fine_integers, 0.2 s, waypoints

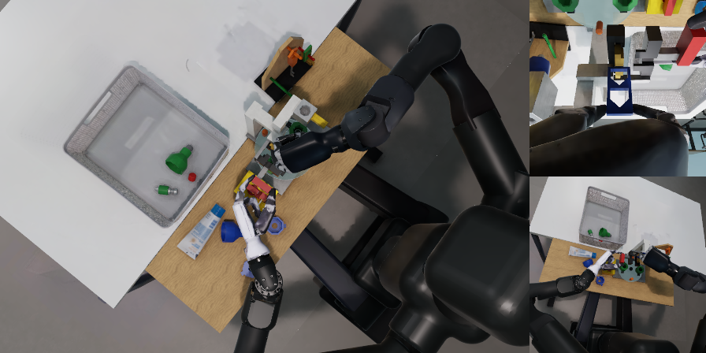R 438 -24 275, 59 1 -81, 0 100 1, 26, tips -30 96 160, -34 141 176, -32 94 110, -52 98 108, -68 101 103. L 417 62 198, 0 -100 9, 100 0 0, 46, tips -7 105 161, -6 173 167, 9 105 109, 27 109 111, 48 115 108. Camera 356 140 1351, 6 -8 -99, -81 -59 0
43794,-2374,27486,74,25137,97,2561,-3036,9550,16016,-3425,14088,17552,-3186,9388,11035,-5168,9774,10758,-6765,10115,10302,41662,6243,19756,11439,11429,-12522,4555,-666,10533,16073,-587,17313,16671,910,10547,10903,2734,10946,11084,4780,11525,10807

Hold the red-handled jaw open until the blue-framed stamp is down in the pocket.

43594,-2212,26124,-2,25256,247,0,-3039,9541,16020,-3425,14080,17551,-3186,9388,11035,-5168,9774,10758,-6765,10115,10302,41664,6243,19756,11442,11483,-12428,0,-667,10532,16074,-587,17303,16672,910,10547,10903,2734,10946,11084,4778,11524,10797
